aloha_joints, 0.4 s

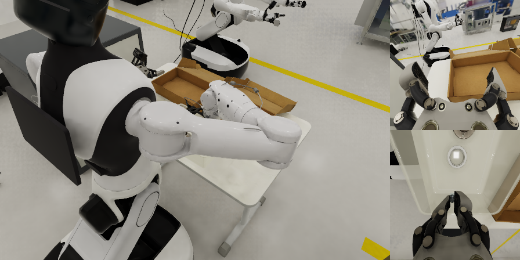R joints -12 -35 -6 -120 -20 -24 69, 315 -157 106, -2 17 -99, 100 -1 -2, 8. L joints 100 -65 -91 -103 77 1 0, 529 323 187, 100 -8 5, -7 -98 -17, 126. Camera -307 -582 879, 57 44 -69, 61 -79 0
[1.749, -1.142, -1.586, -1.799, 1.340, 0.014, 0.005, 1.00, -0.204, -0.607, -0.106, -2.088, -0.345, -0.411, 1.198, 0.06]

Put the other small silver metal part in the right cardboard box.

[1.749, -1.142, -1.586, -1.799, 1.340, 0.014, 0.005, 1.00, -0.163, -0.619, -0.079, -2.040, -0.284, -0.429, 1.226, 0.00]
